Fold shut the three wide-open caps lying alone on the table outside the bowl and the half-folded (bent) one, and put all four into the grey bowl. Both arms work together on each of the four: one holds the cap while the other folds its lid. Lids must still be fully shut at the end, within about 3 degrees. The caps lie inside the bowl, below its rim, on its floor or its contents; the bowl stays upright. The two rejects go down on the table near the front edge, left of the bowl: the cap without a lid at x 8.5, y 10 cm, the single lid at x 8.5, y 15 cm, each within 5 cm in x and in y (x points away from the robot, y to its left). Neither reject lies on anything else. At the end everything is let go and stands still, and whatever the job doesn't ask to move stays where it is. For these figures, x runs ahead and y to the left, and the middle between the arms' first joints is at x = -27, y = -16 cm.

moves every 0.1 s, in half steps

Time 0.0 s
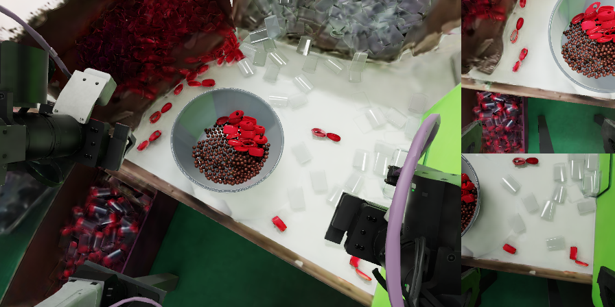C570 R552614267515588545594502465090 L447617304517589541594498467090

L500502521498502501500
L499504541496502502500
L499530584490510510494
L497556615483516516494
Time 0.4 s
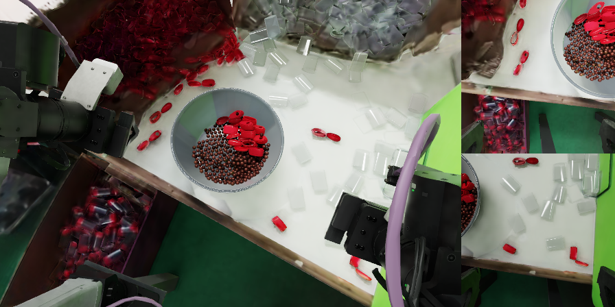C570 R552614267515588545594502465090 L447620311515592536594498465086

L494590625479524520489
L491612620477528521489
L490624605477530521489
L489624599479532520489
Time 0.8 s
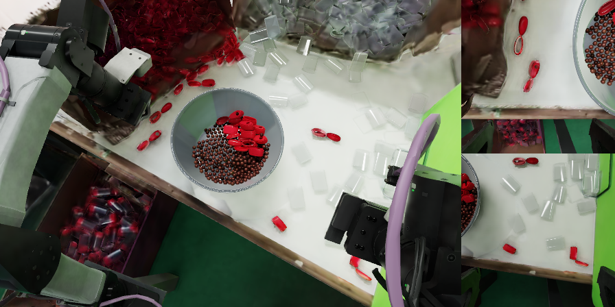C570 R552614267515588545594502465090 L447640330510598519588500453070

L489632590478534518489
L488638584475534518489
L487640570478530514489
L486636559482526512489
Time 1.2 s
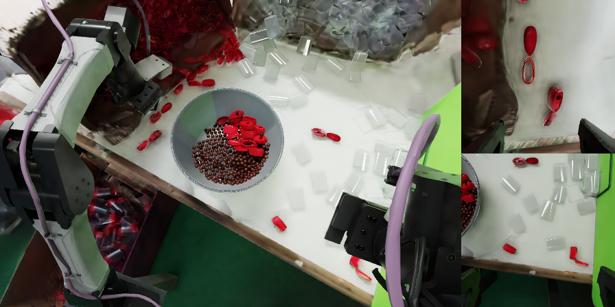C570 R552614267515588545594502465090 L447664344504600505580500440053

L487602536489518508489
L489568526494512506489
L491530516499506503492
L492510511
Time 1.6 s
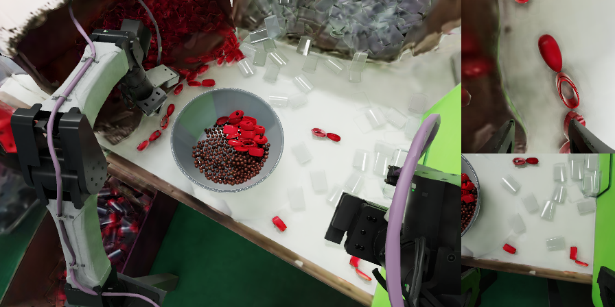C570 R552614267515588545594502465090 L446676348501600502576500435040

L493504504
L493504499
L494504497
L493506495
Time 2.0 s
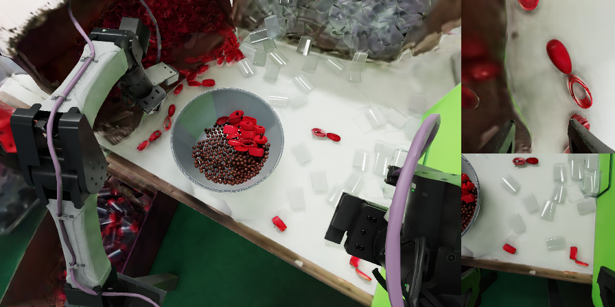C570 R552614267515588545594502465090 L446675349501600504576501435040

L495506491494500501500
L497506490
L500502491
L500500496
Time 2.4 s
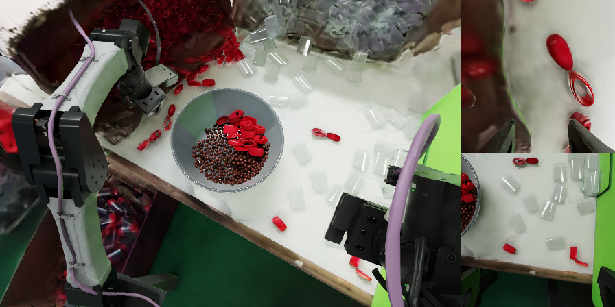C570 R552614267515588545594502465090 L445676348501600501576500435040

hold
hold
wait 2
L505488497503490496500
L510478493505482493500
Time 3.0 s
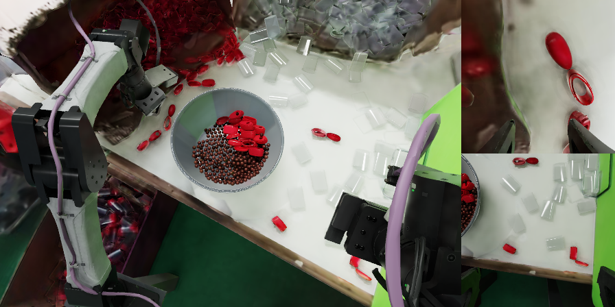C570 R552614267515588545594502465090 L445676348501600501577500436040

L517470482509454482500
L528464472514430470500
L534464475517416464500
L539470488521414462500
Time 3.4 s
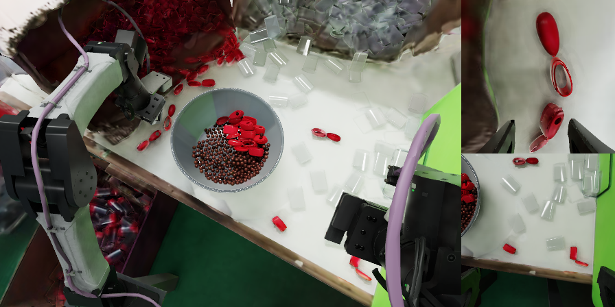C570 R552614267515588545594502465090 L447676340509600502591493460040

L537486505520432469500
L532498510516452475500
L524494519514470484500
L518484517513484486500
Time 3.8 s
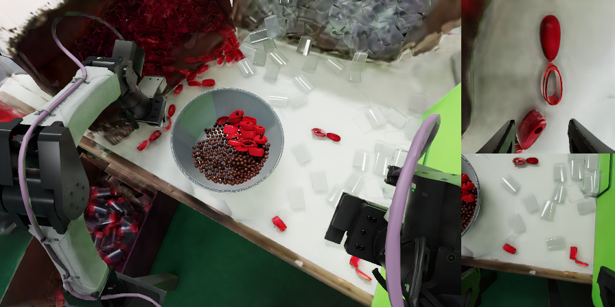C570 R552614267515588545594502465090 L449678339515598508597486482040

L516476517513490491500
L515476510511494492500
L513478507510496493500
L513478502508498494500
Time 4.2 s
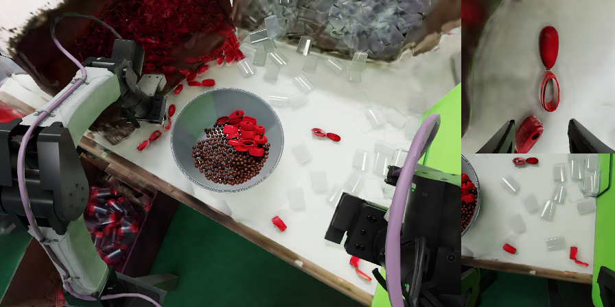C570 R552614267515588545594502465090 L450678341517598511598485484040

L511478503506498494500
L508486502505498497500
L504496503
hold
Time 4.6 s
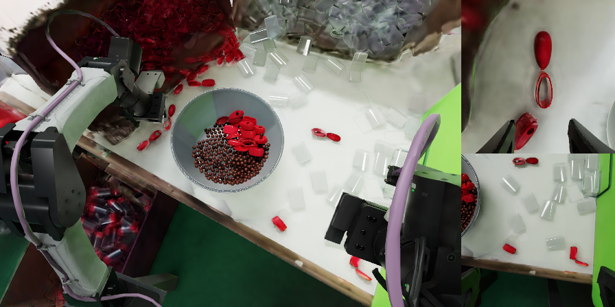C570 R552614267515588545594502465090 L451675341519597514598483485040

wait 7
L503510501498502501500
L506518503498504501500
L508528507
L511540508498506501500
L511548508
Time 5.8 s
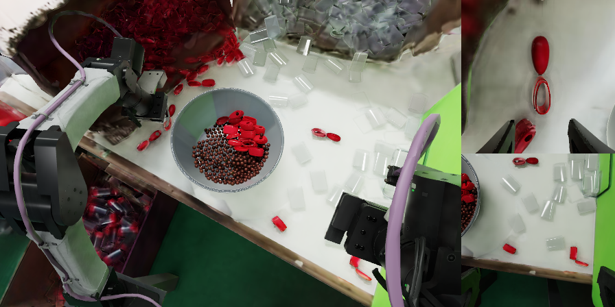C570 R552614267515588545594502465090 L452677342519597515597483484039

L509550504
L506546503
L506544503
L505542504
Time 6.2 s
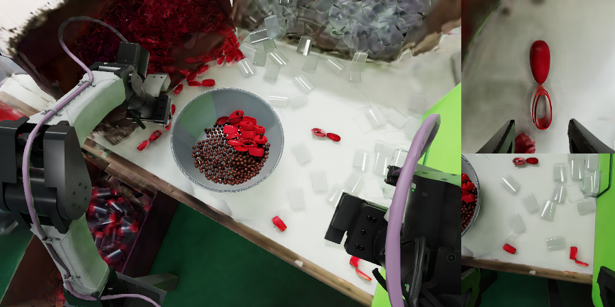C570 R552614267515588545594502465090 L453681343519597515597483484039

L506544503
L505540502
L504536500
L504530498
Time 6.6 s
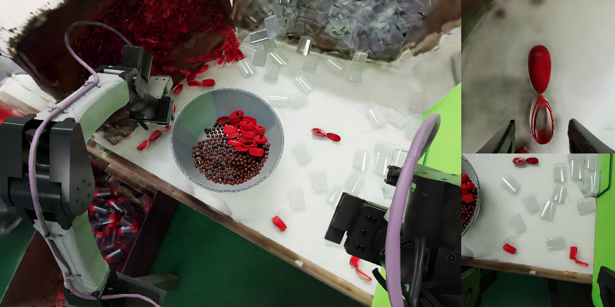C570 R552614267515588545594502465090 L454684344519597515597483483039

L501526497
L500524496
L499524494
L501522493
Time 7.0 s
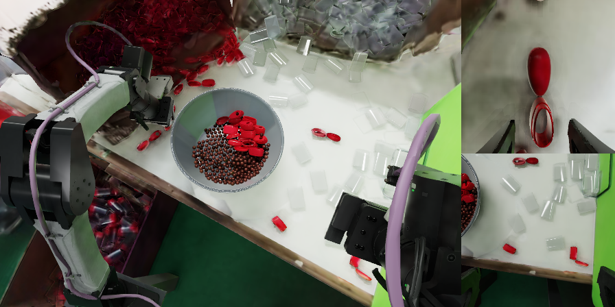C570 R552614267515588545594502465090 L454684344519597515597483483039

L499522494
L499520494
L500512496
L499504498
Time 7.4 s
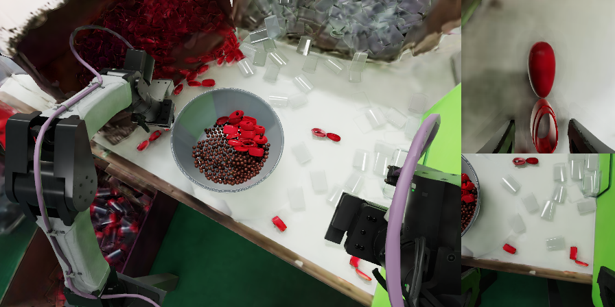C570 R552614267515588545594502465090 L454687343519597513597483483039

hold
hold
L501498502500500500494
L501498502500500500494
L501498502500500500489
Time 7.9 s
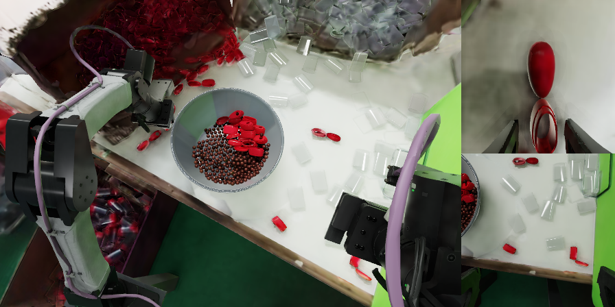C570 R552614267515588545594502465090 L454687343519597513597483483032

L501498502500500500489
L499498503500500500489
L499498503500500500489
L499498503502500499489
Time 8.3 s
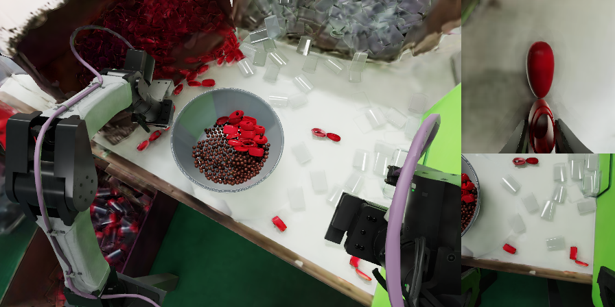C570 R552614267515588545594502465090 L454687343519597513597483483019

L499498503502500499490
L499498503502500499494
L501498502500500500494
R486494516501500506500 L496486502500500500494
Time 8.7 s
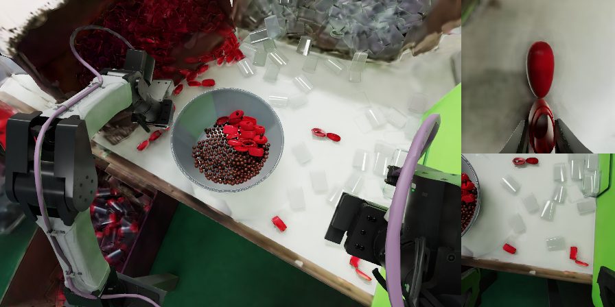C570 R552614267515588545594502465090 L454687343519597513597483483018

R475488534502498512500 L494474501500500500504
R443492576505494540494 L489450501
R414500607511494564494 L485430497
R394520629514492586489 L485408492
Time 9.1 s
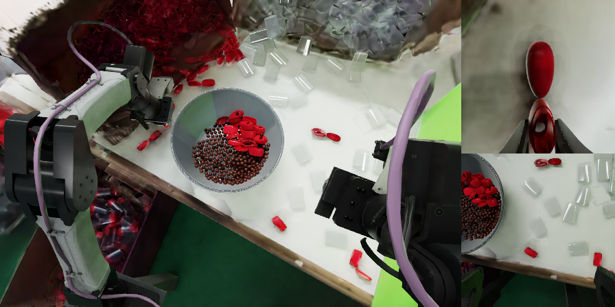C570 R544616278499589545593518467083 L454684343519598511597483483018

R384530639519490599489 L485390490505500497500
R381538642521488604489 L498362479506506486500
R384546641522490606489 L511346469505514475500
R397540625521490586489 L537340451501522459500
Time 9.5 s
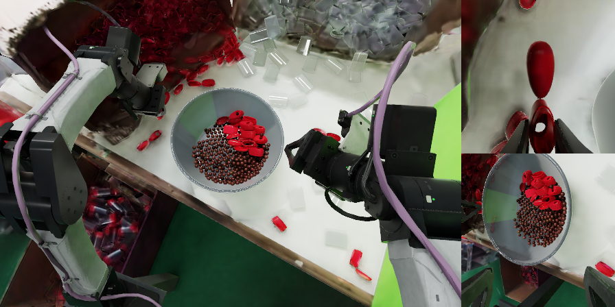C570 R528628297458578547575559469067 L454667342525596513595478479018

R410526611521492566489 L558344435499530446500
R438496580522494541489 L591358411493538436500
R457482552520496525489 L614368399490542430500
R474478527515496515489 L637386391488544427500
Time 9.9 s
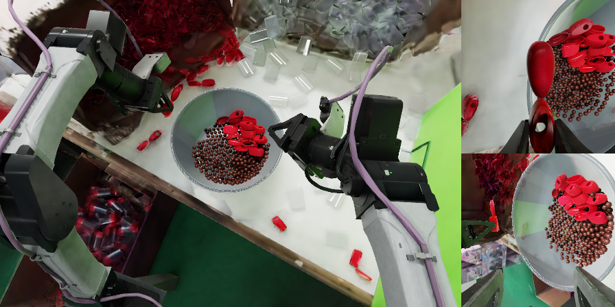C570 R521632308444565552562574474051 L464650333551586504582453466018

R483486516507496510491 L654396389487546425500
R489490508504496507495 L666416387486544426500
R489494506503496505500 L666434382485542429500
R489494506503496505500 L653458392487528446500
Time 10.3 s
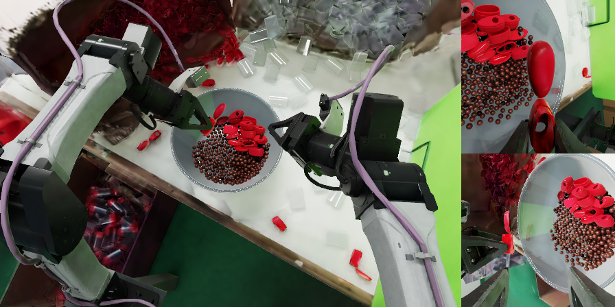C570 R520631309443563553560576475044 L489643317573566482554428456018

R489496506503496505500 L644468408495516460500
R491496505 L607472441501504472500
R493498504 L574474470505498479500
R496498502 L538472495505494484500
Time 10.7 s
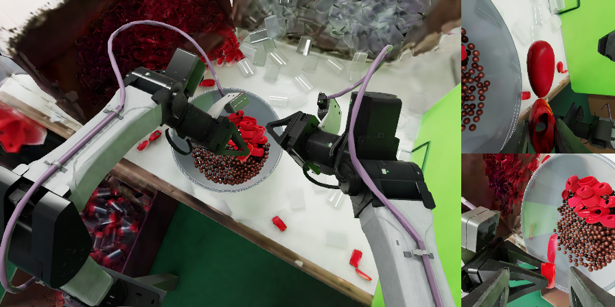C570 R519631309441561552559577476044 L506644305577558475544423455018

L515476503504492486500
L506472499503496489500
L503472494502498490500
L503470494502500490500
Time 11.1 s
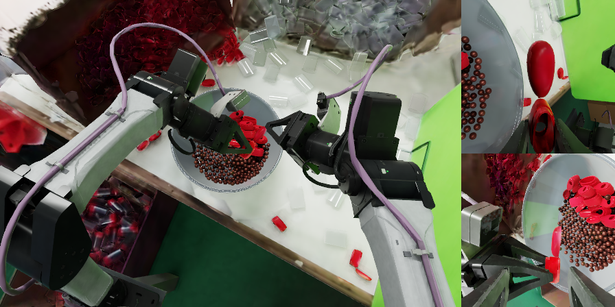C570 R519631309440561552559578477044 L507644307579558478544422455018

L502470492502500490500
L502474492502500492500
L501482493
L500494496
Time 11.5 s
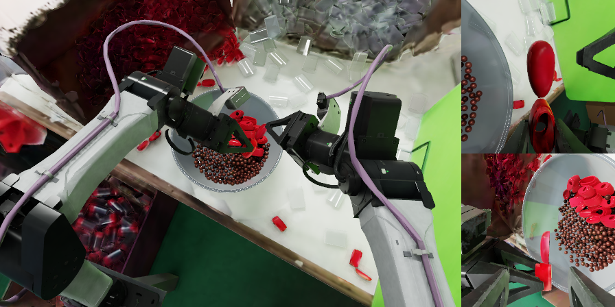C570 R519631309440561552559578477044 L507640306581555479541421454018

L499504498
L500508500
L500506500
L501504502
L499504503
L499504503
L499504503
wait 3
R501500502502500499494
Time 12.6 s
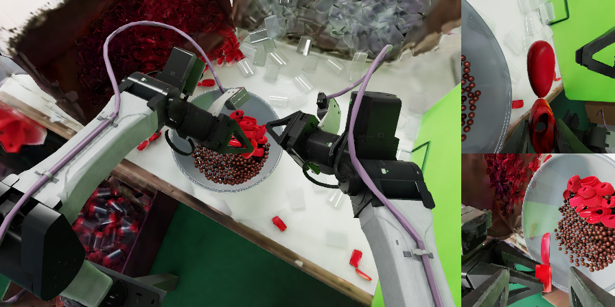C570 R519631309440561552559578477043 L507640306581554478541421454018

R499500503502500499494
R493502508504498500489
R487504514504496500489
R480510517507494501489
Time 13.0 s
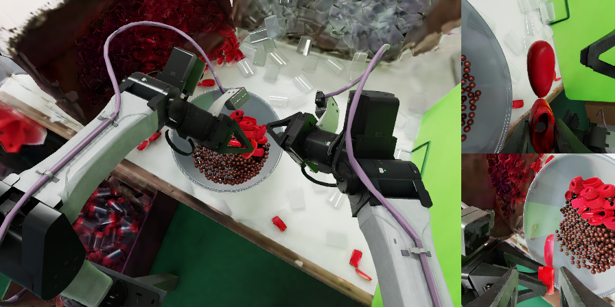C570 R518631310440560553559578479029 L507640306581554478541421455018

R475514522505492502489
R468524529505494502489
R461532537504496500489
R468530533503498501490
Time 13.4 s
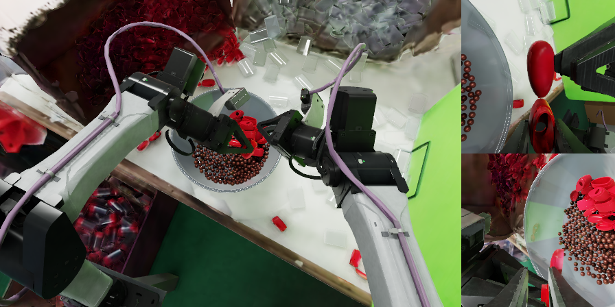C570 R512635314437559551559578482013 L507640306581555478541421455018

R483526527503502501492
R516530512504504500494
R537538496504506500495
R534554471
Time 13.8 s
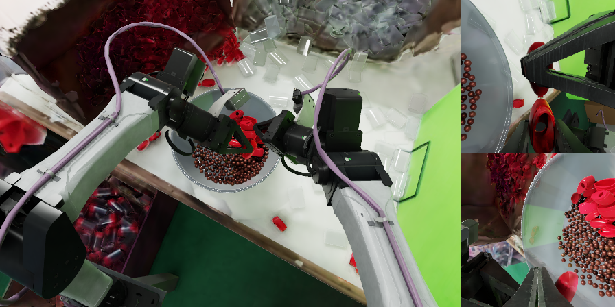C570 R512641315437558551559579482000 L507641305581555478542421455018

R528556451
R499530439 L501494502
R474500439508498498500 L501494502
R468474461512498498500 L501496502
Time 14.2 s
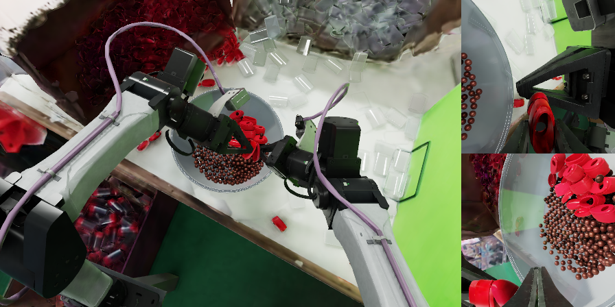C570 R512649306438560550559578479000 L507641306581555478542421455018

R466466479511500499500
R479472495506502499500
R490482498
R490480498
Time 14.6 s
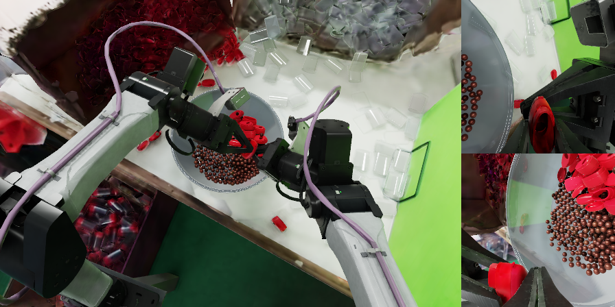C570 R509647305438560551560578480000 L507640306581555478542421455018

R492480498
R492480498505500502500
R494480497505500502500
R505486493507500501500
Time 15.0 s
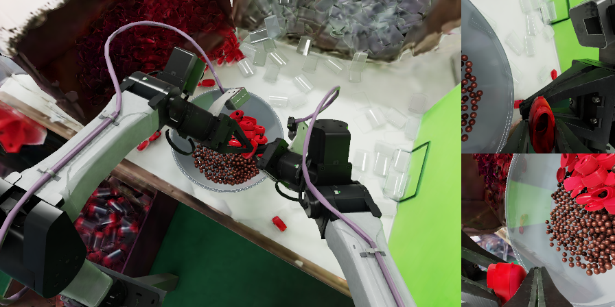C570 R509647305439560551560578479000 L507640306581555478541421455018

R518494486507498501500
R533482473507498501500
R545472460505498502500
R551466455
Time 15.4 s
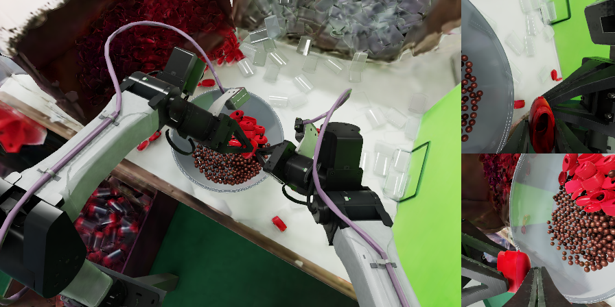C570 R513643304439558554559579482000 L507640306581555478541421455018

R546474451
R525494457496496500500
R512510467493496499500
R505516475493496499500
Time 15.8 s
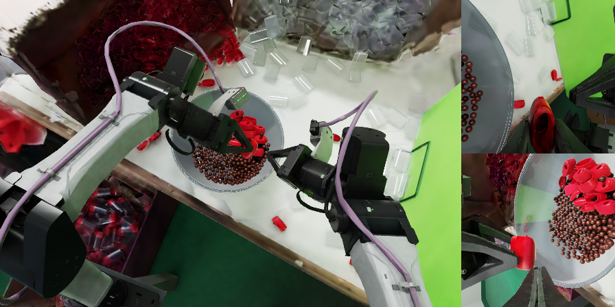C570 R517639301439557554559579484000 L507640306581555478541421455018

R504516478494496501500
R503514480494498501500
R504512482
R506510486
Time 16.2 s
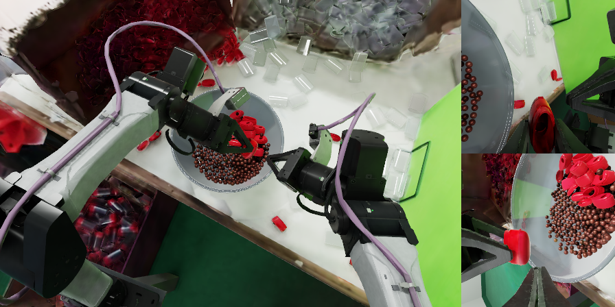C570 R517640299438558553559579483000 L507640306581555478541421455018

R504504491
R502500495
hold
hold
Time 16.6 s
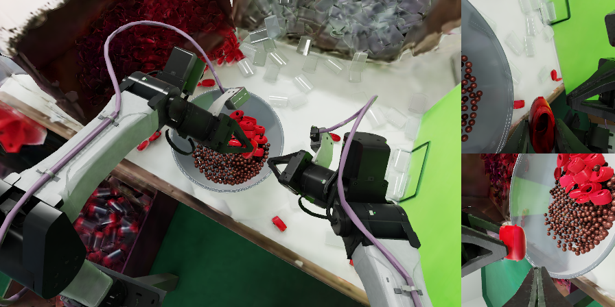C570 R518640298438559552559579482000 L507640306581555478541421454018

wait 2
R512506489500494496505 L489508501
R526510477497488490505 L477514503
R549526451493472474507 L457550509505504513500
R563538435490456460507 L444582514510506527500
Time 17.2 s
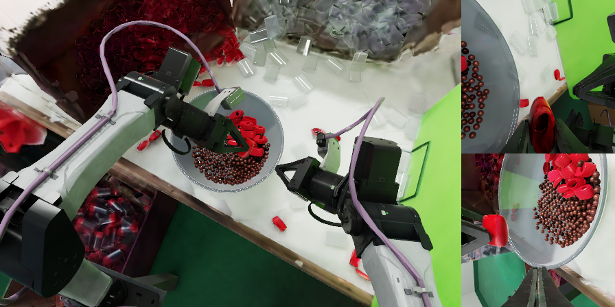C570 R523642294439564547565574485002 L505642307580556480542423452018

R572550419487436446508 L445622516519516549500
R580572403480424436506 L448660514523524569500
R589594382471414425508 L459666513520526567500
R597600367469408419506 L469652510518524559500
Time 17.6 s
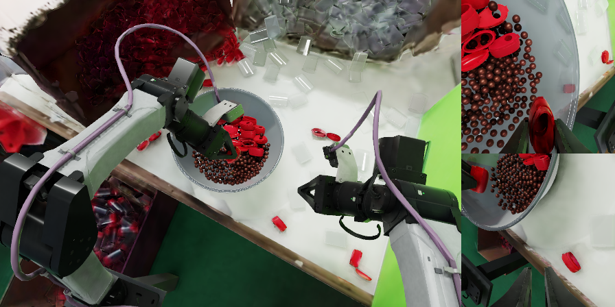C570 R536650283449582526586551506011 L499660309562576480554440441018

R606598362468404415508 L478618509512516539500
R616592364467402411505 L485596510509508525500
R622594363464404411508 L492580506504504516500
R626588363464404411506 L496572502499502512500
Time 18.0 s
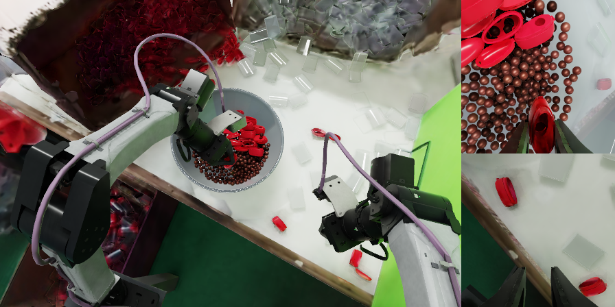C570 R551665264481598498588518543020 L498671309553582481556448436018

R624570380471410416507 L500560500498502510500
R625558402477416419500 L499552498498502510500
R608544434485434433500 L496542497498500508507
R592538456488452448500 L494538497496500509500
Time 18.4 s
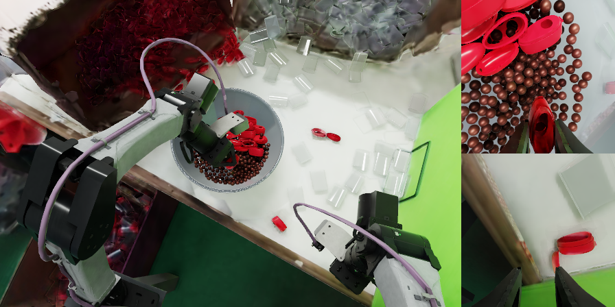C570 R564675248516598488568498573025 L499674310553583482556449434018

R568520482493470465500 L493536495496500509514
R547508495495482478500 L491534496494500510514
R528498501497490486500 L491534496494500510509
R518496495494496489500 L492534493494500510500
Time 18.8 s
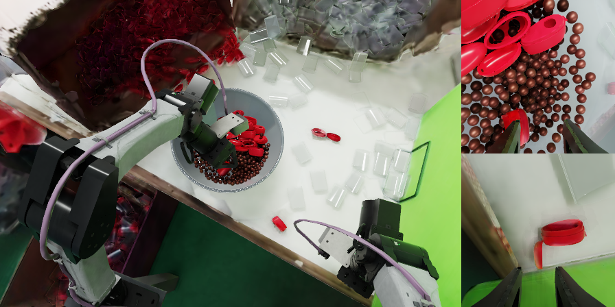C570 R570677248526596490560491579025 L499675310552583481556450434031

R513498491494498492500 L493528495496500509500
R510498488494500492500 L495516496497500506500
R508498489493500495500 L496506497
R504500491494500497500
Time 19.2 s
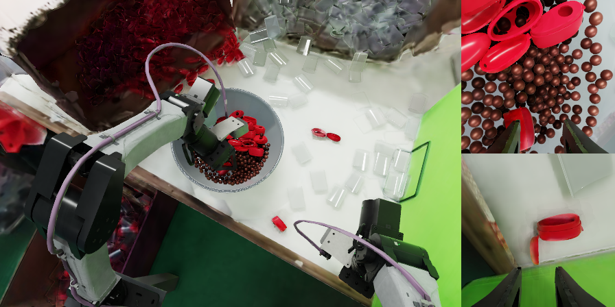C570 R571677247529595490559490580025 L498678309550584480558451435031

R500500491
R498502492
R497502495
R496502497
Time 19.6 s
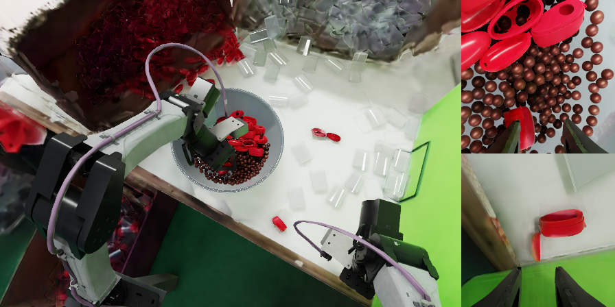C570 R572676247530595488559491580025 L498678309550585480558451435031

R497502499
hold
hold
hold
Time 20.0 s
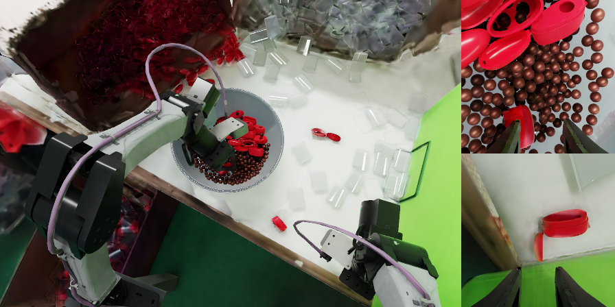C570 R571677246530595487559492580025 L498678309549585479558451435031

hold
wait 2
R504508500 L497482504
R508516498501500497500 L492464506
R513532495 L485434510
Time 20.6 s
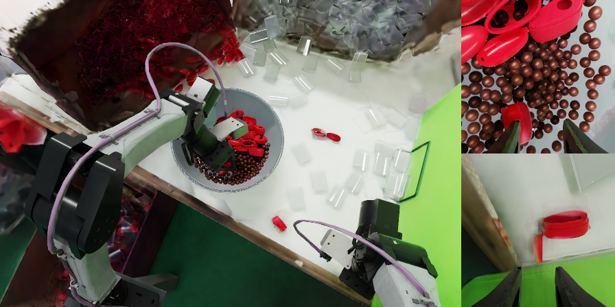C570 R572678246530595487559492580025 L498677309549585478558450436031

R516544492 L480410513
R520546494 L479412511
R519540501 L480422504505502497500
R517528507504498495500 L486444496504502495500
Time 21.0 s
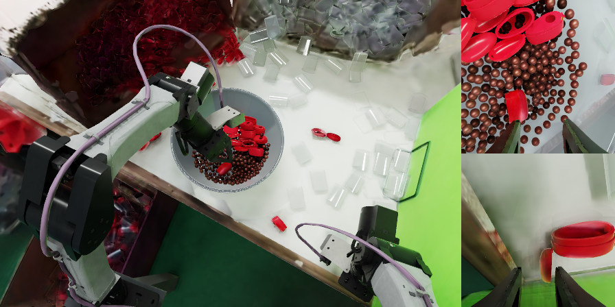C570 R573684244529594485560494580025 L495668311549585478559450437031

R514522506504498495500 L491460496504502495500
R512514505 L495468498504502495500
R510510502 L497470504507502496500
R507506501 L498470505509502495500
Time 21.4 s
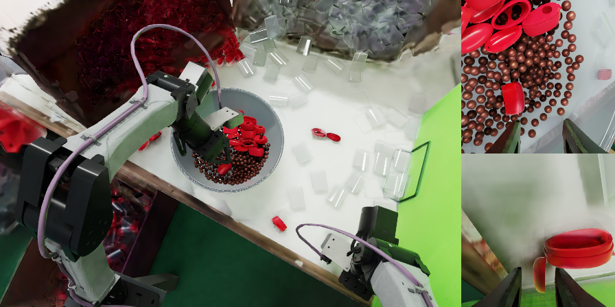C570 R574686245530594487560492580025 L495667310548585476559449437031

R506506499 L499470507509502495500
R505506497 L499472507509502495500
R504506495 L501480506507500496500
R503504496 L501490502
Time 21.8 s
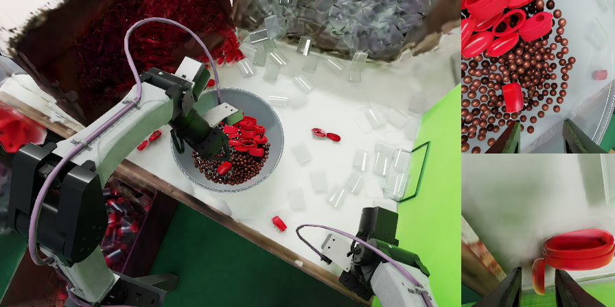C570 R575687245531594487559492580025 L494664311549585480558451435031

hold
L502504499
L502504499
L502504499
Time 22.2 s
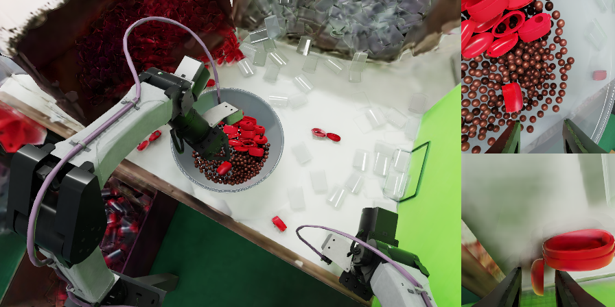C570 R575687245531594487559491580025 L494663311549585480558451435031

L502504499
L502504499
L502504499
L502504499
L501504497
L501504497
